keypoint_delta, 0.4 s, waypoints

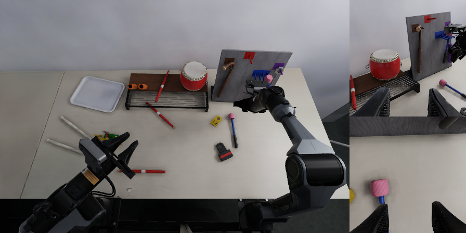R 312 709 400, 7 94 34, 100 -4 -9, 38. L -145 523 188, 64 11 76, 76 2 -65, 31. Camera 850, -2 89 45, 100 2 0

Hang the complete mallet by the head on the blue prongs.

R469558492488512423480517435 L500500500503500497497500503
